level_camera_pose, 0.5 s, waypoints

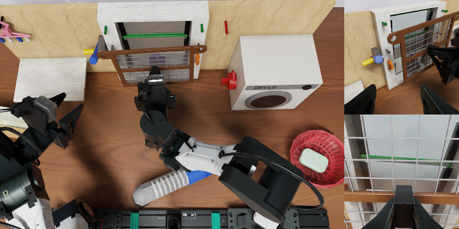R -44 697 356, -4 3 100, 100 -5 4, 16. L -230 613 243, 50 20 84, 86 1 -51, 47. Camera 914, 0 94 33, 100 0 0
R489674339496503600600495504016 L443653311550520584586501449047

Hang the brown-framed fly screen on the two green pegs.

R489671343498501600600500502000 L443653311550520584586501449048
